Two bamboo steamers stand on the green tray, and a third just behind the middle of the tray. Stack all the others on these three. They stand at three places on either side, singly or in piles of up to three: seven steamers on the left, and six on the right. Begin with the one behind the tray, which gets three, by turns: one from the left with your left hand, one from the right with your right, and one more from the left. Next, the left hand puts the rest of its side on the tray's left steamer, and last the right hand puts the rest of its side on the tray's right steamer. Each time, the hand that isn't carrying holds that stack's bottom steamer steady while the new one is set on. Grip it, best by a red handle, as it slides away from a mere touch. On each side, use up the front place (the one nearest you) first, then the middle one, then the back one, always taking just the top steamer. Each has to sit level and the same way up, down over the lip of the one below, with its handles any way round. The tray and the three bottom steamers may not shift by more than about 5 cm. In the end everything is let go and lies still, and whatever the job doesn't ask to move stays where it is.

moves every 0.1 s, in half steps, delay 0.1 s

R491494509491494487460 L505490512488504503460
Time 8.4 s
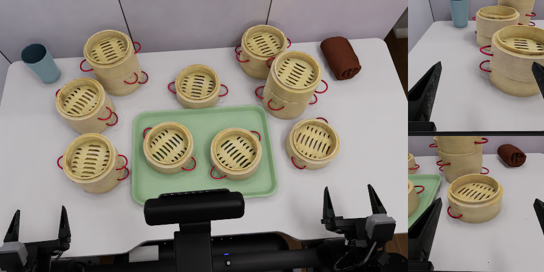C567 R575680295495498600600503505093 L407680284491500600600503509093

R484486519482486474460 L512482525471510506460
R473480536471478464460 L518478552453516506460
R462480547465470455460 L520482572441520507477
R457486561464468451471 L522498598433524505489
R448492570464464451487 L521510618428526502500
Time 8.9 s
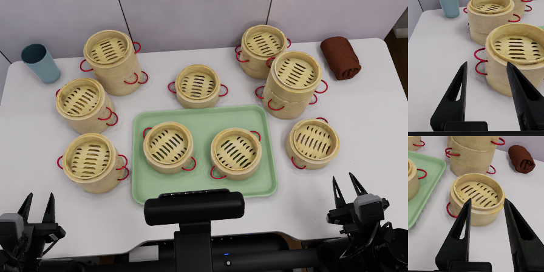C567 R568673302479517596592471525021 L411673293502526597599509496038

R446500578466464451500 L506530633428522498500
R439504583468462449500 L505546643426524494500
R431512589472458450500 L502556631434520493500
R426518592476456452500 L501562616442518491500
R424532594480456452500 L500554580460512493500
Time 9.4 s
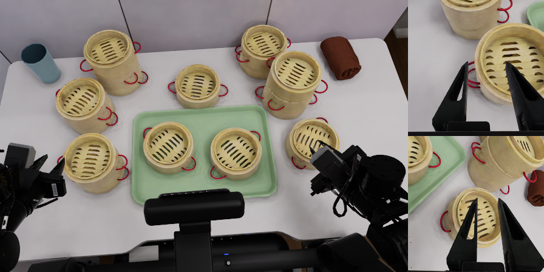C567 R555670320464545582559444558020 L413675315514559580598504480038

R420540596482454452500 L499540542476506496500
R414550596484452455500 L499522510488502499500
R414558598487452457500 L500506502
R414570598491450459500
R414578596493450459500 L502504500
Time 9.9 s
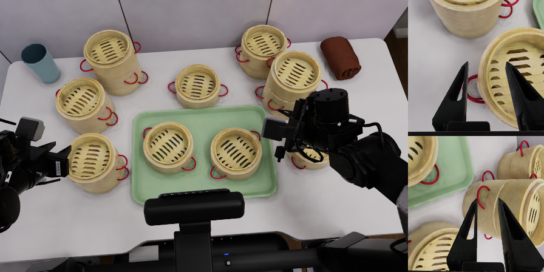C567 R537676342455564563506432573020 L412680320516566573598501478038

R418586594495450459500 L502504500
R422592592497448462500
R431598591501450466500
R437602589503450468500
R452592568500460474500
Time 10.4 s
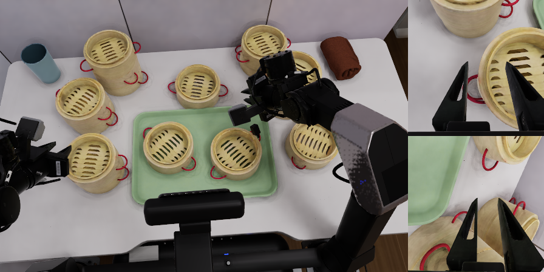C567 R522689362453574548457433561020 L412680320516566573598501478038

R466580553500472480500
R482554527497486490500
R491526509
R496508500
hold
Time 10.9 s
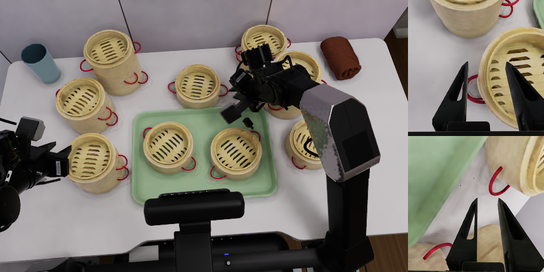C567 R516701371454579540440439552020 L412680320516566573598501478038

hold
R496498498
hold
R487510507502494500500 L502522506
R481524517500488500500 L505544512
R478534518500490500500 L507562511
R481544517 L507562511
R487530507498498498480 L504540506496500498463
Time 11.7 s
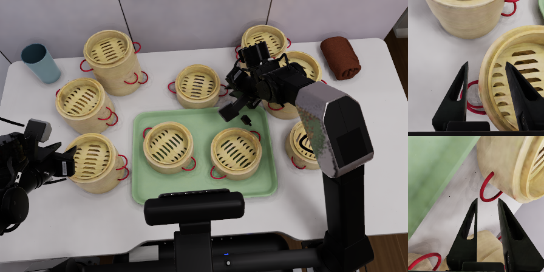C567 R513704374452578539438438548020 L413689323516565574597501477038

R494518502498500498480 L502520500496500498463
R498506498498500500492 L500506500500498500478
R500504498500500500494 L500502500500498500486
R500504498500500500494 L500484500500498500486
R500502498500500500494 L500468500500500500486
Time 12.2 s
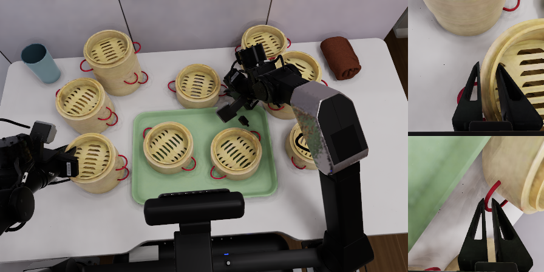C567 R512706374451578539438438548007 L413691323516567572597500478016

L500458502
L500452506
L500466504
L500480504
L500490502
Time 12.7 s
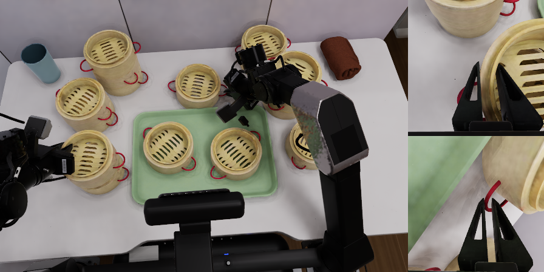C567 R512706374451578539438438548007 L413685323517568572597500478016

L500492504
L500492504
L500492504
L500492504
L502494502
hold
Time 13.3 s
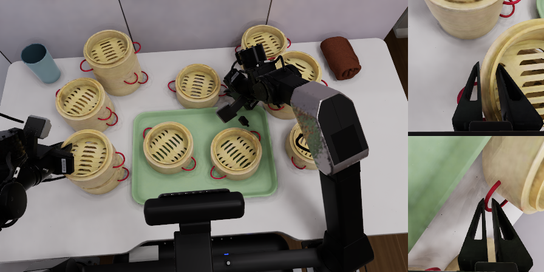C567 R512706374451578539438438548007 L413684323517567572597500478016

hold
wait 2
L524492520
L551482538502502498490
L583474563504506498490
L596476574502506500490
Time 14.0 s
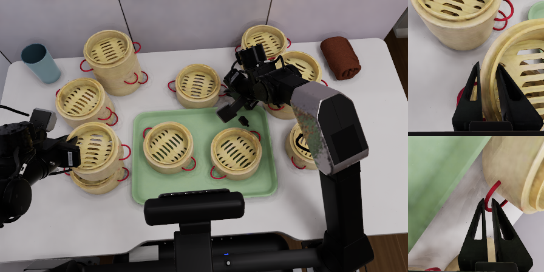C567 R512706374451578539438438548007 L420680329516565574598500479016

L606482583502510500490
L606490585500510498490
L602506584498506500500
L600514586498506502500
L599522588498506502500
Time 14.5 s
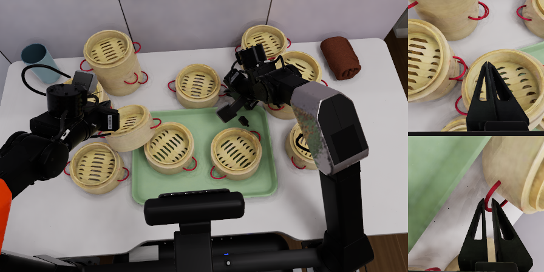C567 R512706374451578539438438548007 L444673349521560577597499475000

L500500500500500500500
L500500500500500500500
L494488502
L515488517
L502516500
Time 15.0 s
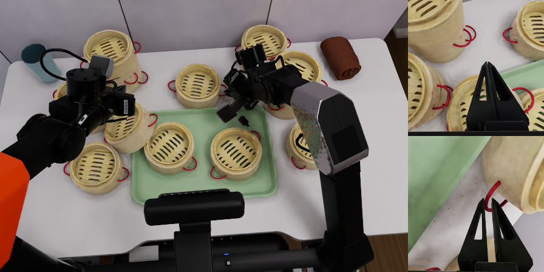C567 R512706374451578539438438548007 L448671354522558579597499474000

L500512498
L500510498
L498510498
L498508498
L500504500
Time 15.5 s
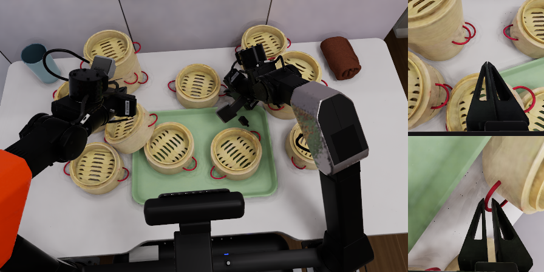C567 R512706374451578539438438548007 L448672354522559578597499474000

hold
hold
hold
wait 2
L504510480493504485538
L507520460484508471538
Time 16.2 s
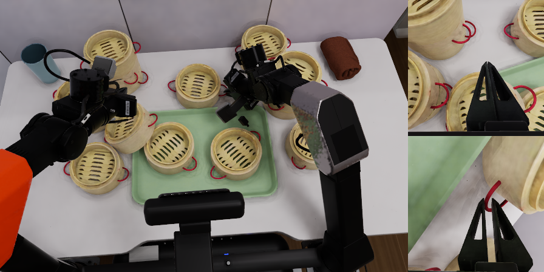C567 R512706374451578539438438548007 L450674353525560576596495473010

L505530442475512458528
L503528434474512448509
L498526444479508456500
L496522456482506469500
L496508478491502483500
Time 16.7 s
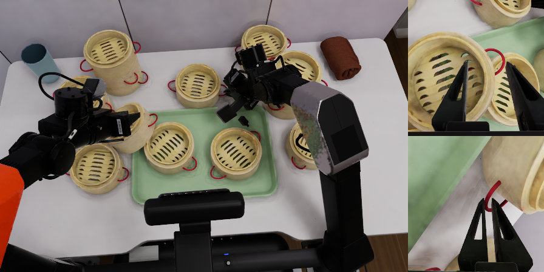C567 R512706374451578539438438548007 L453681340553560560585458468038

L492502493
L496496502
L496498502
L496498502
L496498502
hold
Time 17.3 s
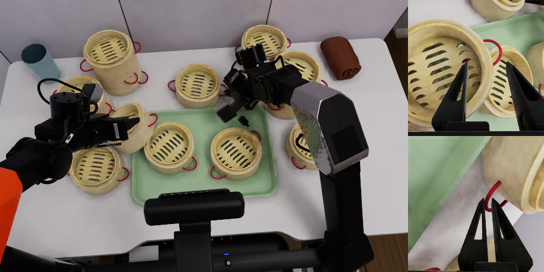C567 R512706374451578539438438548007 L453682338556559559582453469038

hold
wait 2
L510512505504500498500
L519522512508500497500
L523534508
L526542504
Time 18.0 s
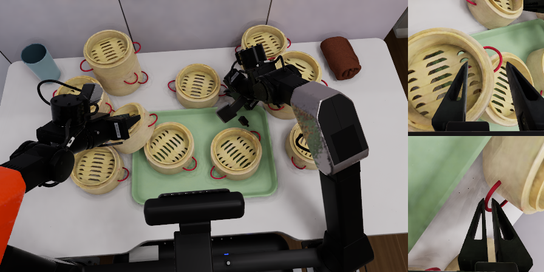C567 R512706374451578539438438548007 L453683340556554562582453467038

L526538504
L526536504
L518526501498502502462
L510516497498502502462
L506506498500502500476
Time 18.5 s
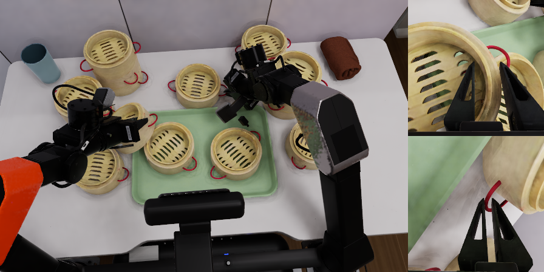C567 R512706374451578539438438548007 L458689341556555562582453467016

L504504496500502500485
L504504496500502500485
L504504498498502500485
L504504498
L504502498
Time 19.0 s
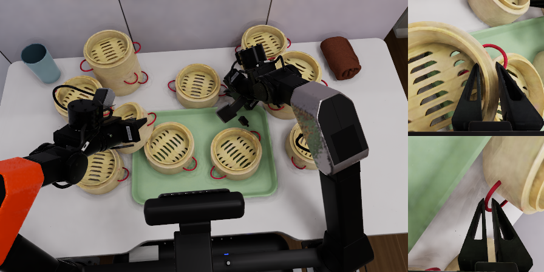C567 R512706374451578539438438548007 L458689341556554562582453467016

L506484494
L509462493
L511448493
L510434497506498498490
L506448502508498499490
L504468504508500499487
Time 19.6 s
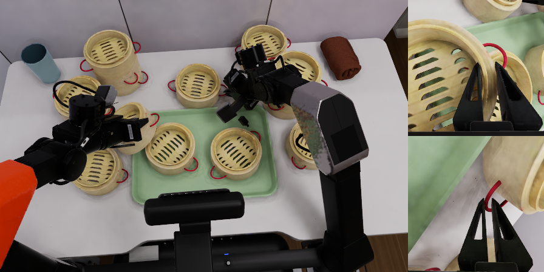C567 R512706374451578539438438548007 L460681340556555561582453467000

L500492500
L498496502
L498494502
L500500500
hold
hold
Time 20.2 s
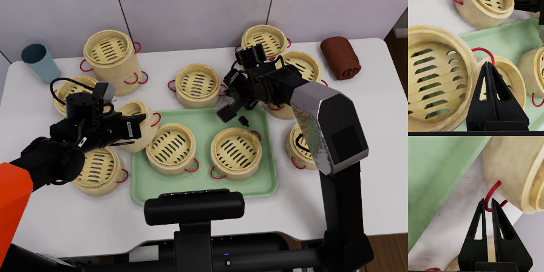C567 R512706374451578539438438548007 L460681339556555561582453467000

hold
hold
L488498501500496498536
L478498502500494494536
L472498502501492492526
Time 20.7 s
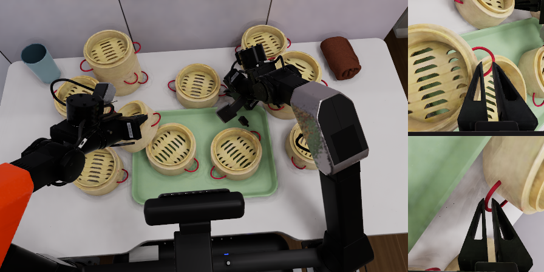C567 R512706374451578539438438548007 L460681339557555561582453467020

L468500503500490494507
L480500502500494496500
L490496503
L494496502
L496498502
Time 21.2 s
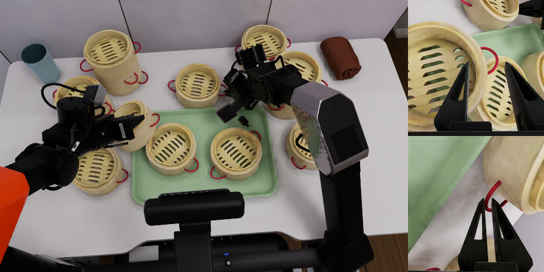C567 R512706374451578539438438548007 L456681340556553564581450470036

L496498502
L496498502
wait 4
L505514508495502508500
L509528517493502513500
L517536519495502512500
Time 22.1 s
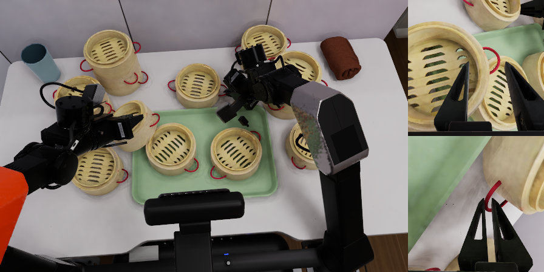C567 R512706374451578539438438548007 L455682341554556564583452472036

L525542512496502506500
L527542508
L528542506
L518532501496502502465
L510520497498502502465
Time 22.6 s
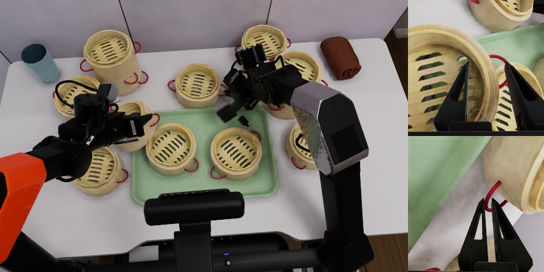C567 R512706374451578539438438548007 L460690344553558562584454472022

L504508496500502502479
L504506496500502502485
L504504496498502502485
L504504496498502500485
L502504496
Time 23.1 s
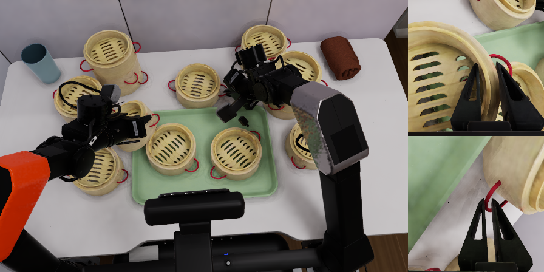C567 R512706374451578539438438548007 L460690344553558562584454471017

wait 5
L504490498
L508480495
L515472489
L521464490
L523454492
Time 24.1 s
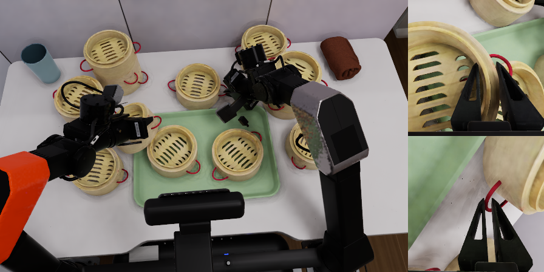C567 R512706374451578539438438548007 L462689342553560560584454472017

L521448494506498498490
L514444497508498499490
L512440499508500499490
L506456502506498498490
L502470506506498498490
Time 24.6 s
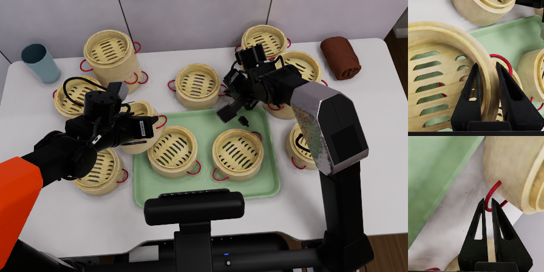C567 R512706374451578539438438548007 L466681339553560560584454472017

L500484506
L498486506
L497486508506498498490
L497486508506498498490
L498488506
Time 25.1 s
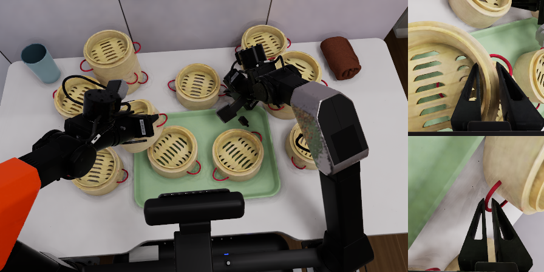C567 R512706374451578539438438548007 L466680339553560560584454472017

L498492504
L500494502
L500498502
hold
hold
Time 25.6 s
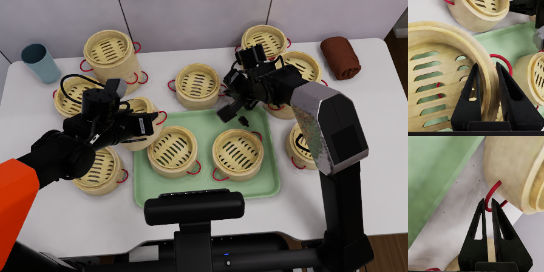C567 R512706374451578539438438548007 L466679340553559561584454471017

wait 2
L523496512506510504490
L546490524511522509490
L569490540515534511490
L578500548515540515490
L576510556517540515490
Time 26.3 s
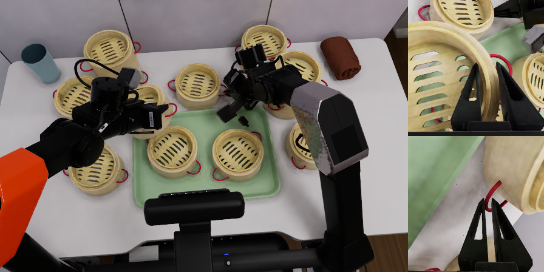C567 R512706374451578539438438548007 L476675346560556557579465450017

L572516558517540515490
L566526557515540517490
L564530557515540517490
L564538553515540517490
L564544549515538515490
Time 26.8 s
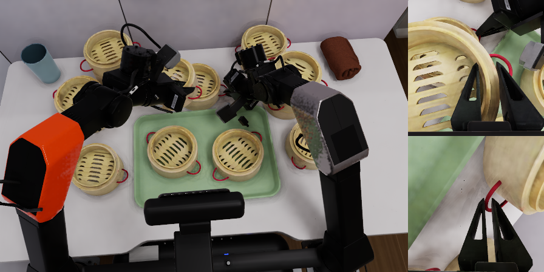C567 R512706374451578539438438548007 L489676358569556545562485423017

L557544537513534513490
L550544526509528513490
L531532512504516506490
L518518505500506502490
L504508498
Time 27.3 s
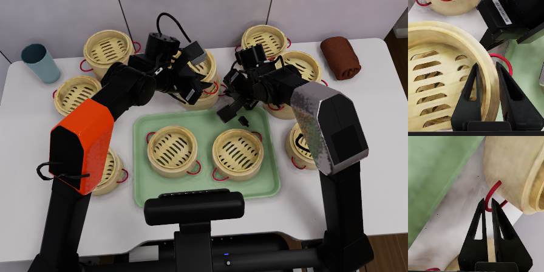C567 R512706374451578539438438548007 L499683365573560535545497411017

hold
L504498498
L504498498
hold
hold
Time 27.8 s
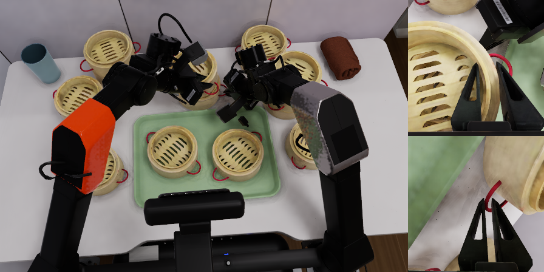C567 R512706374451578539438438548007 L500683365573559535544498410017

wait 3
L504506504500494500490
L509512509500490500490
L509518507498490500490
L508522503498492500490
L504524502
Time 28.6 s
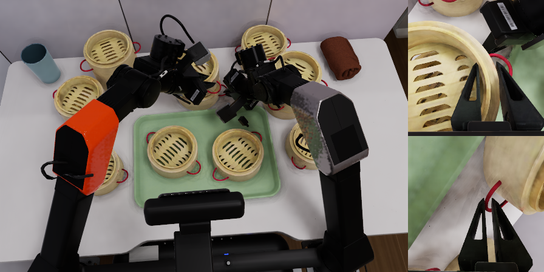C567 R512706374451578539438438548007 L501685367571559539550498413017

L504522500
L508516505498500502490
L509514507496500506490
L513514507495500508490
L513516507495500510490
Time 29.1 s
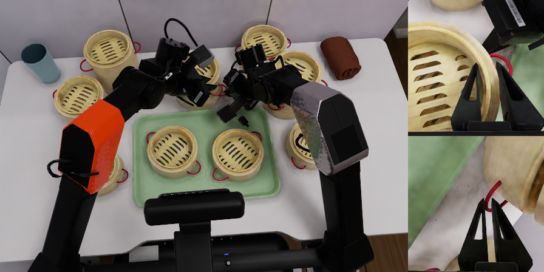C567 R512706374451578539438438548007 L503688367569561538550497413017

L508518505495500512490
L500518502495500510490
L500516502496500506490
L500510502
L500506502
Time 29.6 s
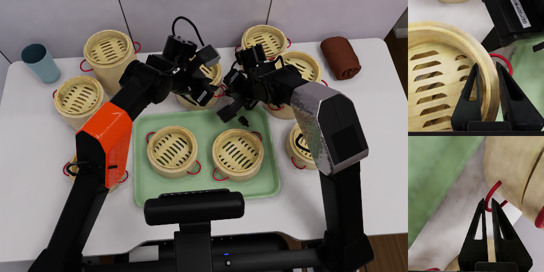C567 R512706374451578539438438548007 L504690368565567536550498413017

L500506500
hold
hold
hold
L500500500500498500520
L500496500500498500520
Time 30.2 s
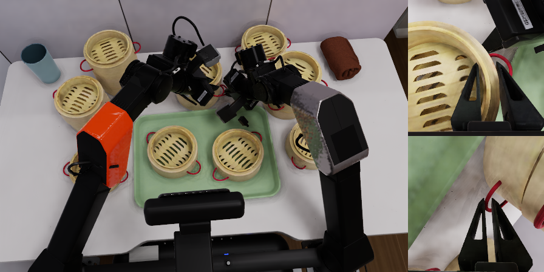C567 R512706374451578539438438548007 L504690368565567536550498413020

L485476491500500496516
L469458484502500494500
R500498500500500500515 L456440476505500492500
R500496500500500500515 L449426482507498491500
R502492500500500500512 L439442487518508501484
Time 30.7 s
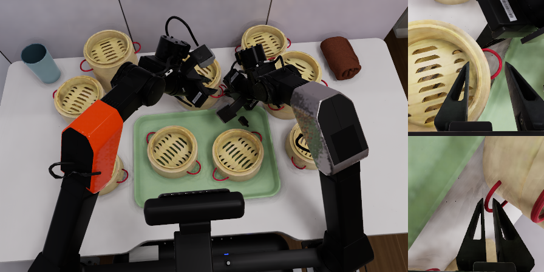C567 R512706374451578538438438548014 L500685364568564536549497413035

R502486500 L433462491527520512484
R511470493 L424484494534530521491
R519456489 L418498500540534525500
R524444482502508506500 L417510503542536527500
R524442476501514510500 L419516506542536527500
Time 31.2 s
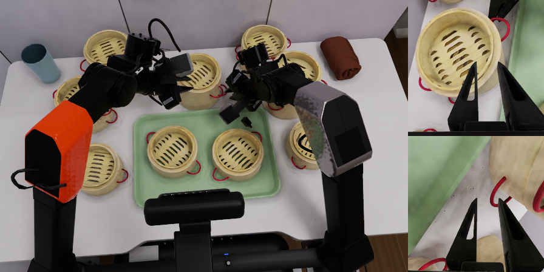C567 R515703371452579537439439551020 L483681363567564538518535408021

R528444456496530520515 L427520510542536527500
R532444446496544528515 L433526513540536527500
R543442439495548532509 L442532518540536529500
R547438436495550532500 L448540522540536529500
R555442438495552532500 L460546527540536527500
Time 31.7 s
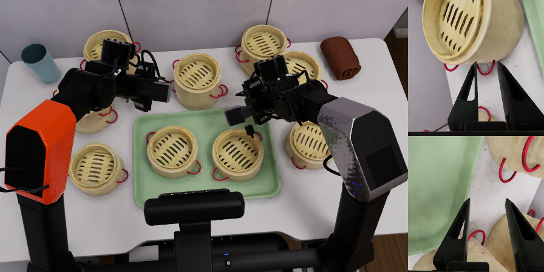C567 R523696358452574547476438575035 L470686366564566540474567431021

R561446441497552532500 L466552529540536527500
R569454443497552532500 L477562532540536529500
R571460445495552532500 L485566533538536529500
R576466452495552532500 L494560530528528524500
R578470456495552532500 L496552526521520518500
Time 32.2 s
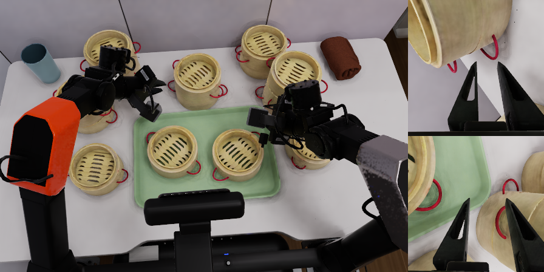C567 R537690346458568560525445580035 L467696373562565543442576470021

R581476460495552532500 L495532516509510509500
R583480462495552532500 L492516505
R587486467495554532500 L492508501
R587490471493554532500 L492502501
R584494477493552532500 L492502501
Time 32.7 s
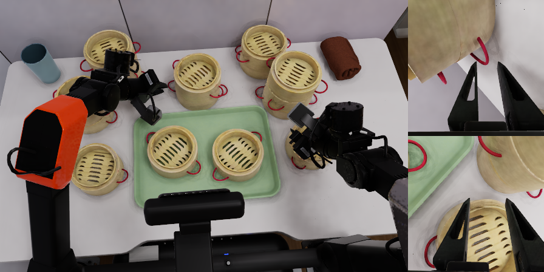C567 R560689336473565571576469557035 L467701376562566543436574479021

R584498481494552530500 L492502501
R581504484492552529500 L494502502
R579506488492552529500
R565504493492540523500
R548504496495530516500
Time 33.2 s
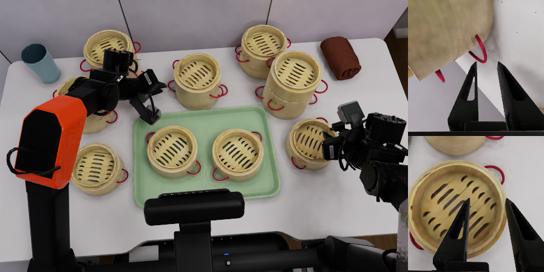C567 R579691332487567573598496521035 L466701376561566543436574478021

R526500500497516508500
R508498503
R500496502
R500496502
R502494502
R502494504
R500496502
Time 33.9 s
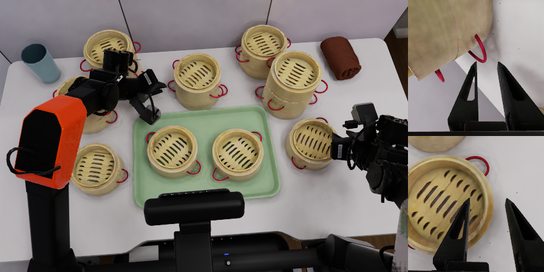C567 R582692332490567573599500514035 L466701376561566543436574478021

R500498502
hold
R499514508 L505506510500506500500
R499532514 L508514521500514500500
R497548516 L512520527500514500500
R495556516 L514530525498510500500
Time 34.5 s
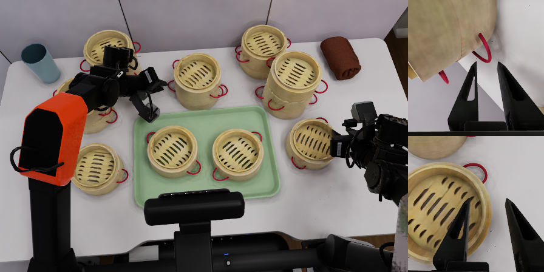C567 R582695335490565575599499514035 L467702378564566540434574484021

R495554516 L519530520
R497550514 L519530516
R497534508496500502465 L514520505500500500480
R500520502496502502465 L510510501500500500480
R498510500498500500478 L504504498498500502492
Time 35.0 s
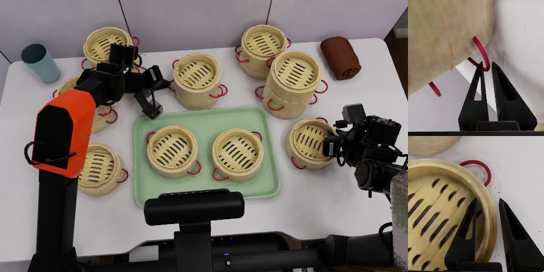C567 R581702338490566575599500513015 L470705382565565539434574486005

R498506498498500500486 L502506496
R498488498498500500486 L502508494
R498472498498500500486 L502508496
R500464496 L502506496
R500456502 L502506496
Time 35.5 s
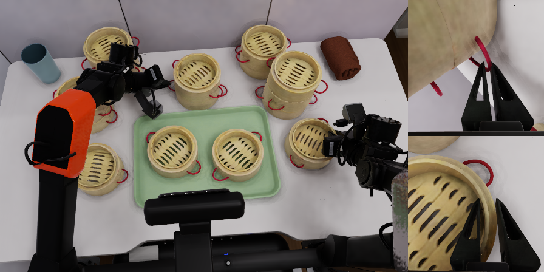C567 R581701337490569572599501513015 L470705382565565539434574486005

R502466504 L502506496
R502482504 L502506496
R500494502 L502506496
L502504498
L500504498
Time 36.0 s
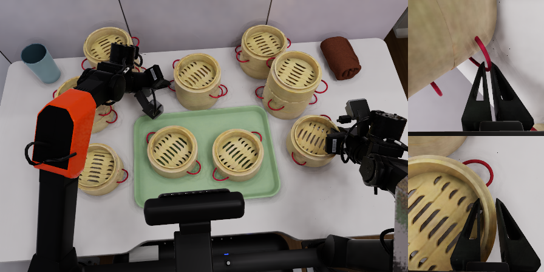C567 R581697337490567573599500513015 L470705382565566539434574486005

R500496502 L500504498
L500504498
L500504498
L500504498
L500504498
R481478490502498500490
R460458479
R432432473506492500490
R418418473508490501490
R407416485510488501490
R402422494510488501490
